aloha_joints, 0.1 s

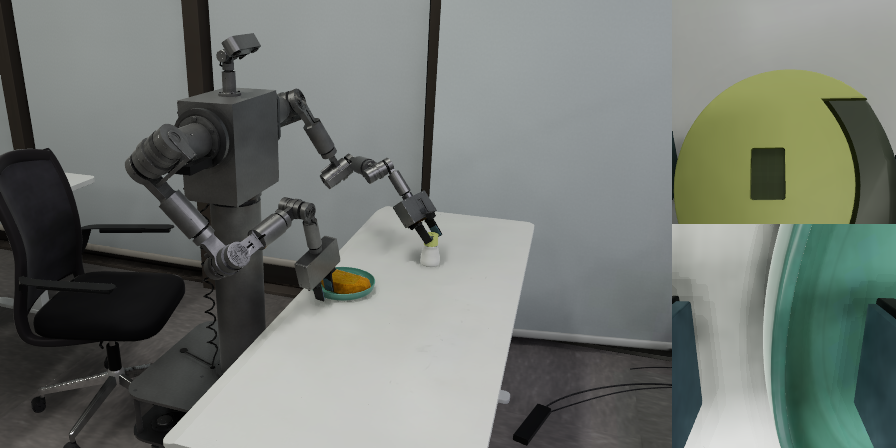R joints 129 -99 21 83 35 -88 89, 317 -59 30, 7 25 -97, 24 93 26, 41. L joints -113 -68 139 -99 -9 63 -37, 557 320 100, 62 -19 -76, -29 -96 0, 59. Camera 951 -1673 877, -33 88 -34, 94 35 0
[-1.966, -1.185, 2.434, -1.729, -0.150, 1.106, -0.637, 0.72, 2.258, -1.726, 0.360, 1.441, 0.602, -1.544, 1.558, 0.50]

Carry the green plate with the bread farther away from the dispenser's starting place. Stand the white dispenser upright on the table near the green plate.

[-1.955, -1.187, 2.429, -1.706, -0.155, 1.079, -0.632, 0.69, 2.281, -1.716, 0.332, 1.428, 0.640, -1.520, 1.573, 0.00]
